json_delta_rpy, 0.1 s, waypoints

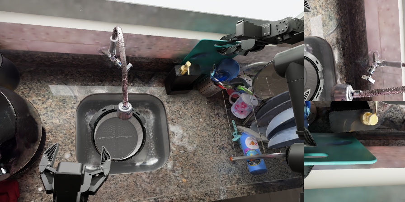R 711 -264 261, 31 23 -92, 95 0 32, 20. L 377 228 256, 80 -12 -58, -14 -99 0, 108. Camera 302 203 846, 30 -28 -91, -8 -96 26

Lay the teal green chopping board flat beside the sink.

{"right": {"position": {"x": 1.3, "y": -0.2, "z": -0.3}, "rotation": {"roll": -0.1, "pitch": -0.7, "yaw": 0.2}, "grip": 0.00}}
